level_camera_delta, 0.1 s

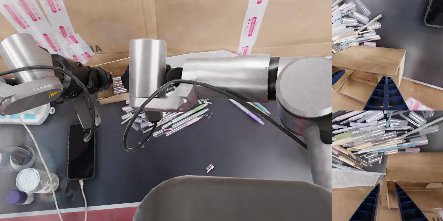R -54 714 329, -6 91 41, -98 3 -21, 29. L -172 725 305, 26 93 26, -94 31 -15, 0. Camera 797, 0 95 30, 100 0 0

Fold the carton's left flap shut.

R490480495498499506501 L500500500
